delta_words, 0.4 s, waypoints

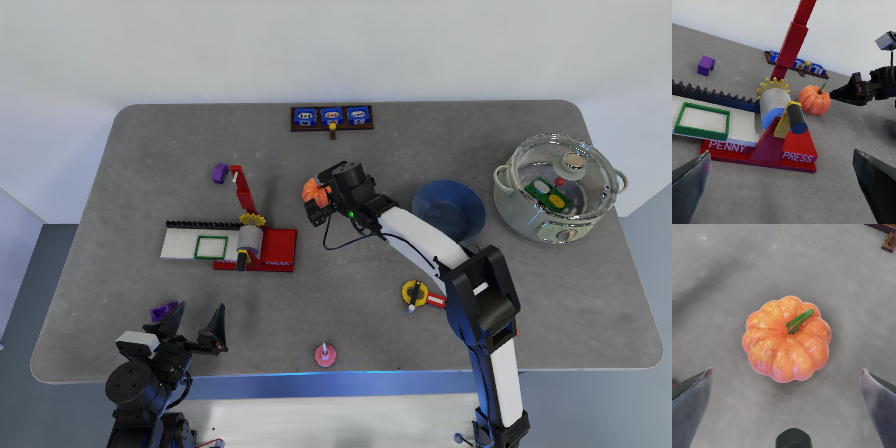R -13 823 511, -38 71 59, 84 0 54, 88. L -250 751 219, 26 23 94, 91 -37 -17, 88. Camera 914, 0 88 47, 100 0 0

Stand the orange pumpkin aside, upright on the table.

R left 4 down 9 away 6 tipaway 0
